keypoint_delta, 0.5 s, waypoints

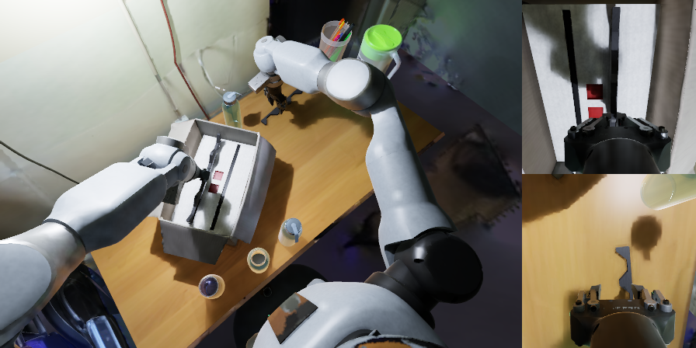R 63 894 662, 11 99 9, -64 1 76, 52. L -183 807 336, 8 95 30, -97 1 25, 10. Camera 963, 0 92 39, 100 0 0

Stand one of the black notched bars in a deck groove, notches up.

R490518506511496520511496507 L500498503507501494488502499
